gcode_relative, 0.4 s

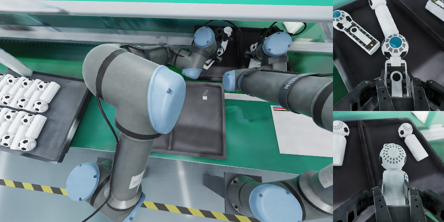R 662 -375 101, 55 -24 -80, -27 -96 10, 43. L 685 -159 59, 44 -31 -84, -57 -83 0, 43. Camera 77 2 735, 35 9 -93, 11 -99 -6

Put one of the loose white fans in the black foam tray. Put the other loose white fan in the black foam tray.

T1 G91 G1 X-0.3 Y0.1 Z-0.5 A0.0 B0.0 C0.0 S3.2
T2 G91 G1 X0.4 Y-0.1 Z-16.5 A0.0 B-0.1 C0.0 S2.4
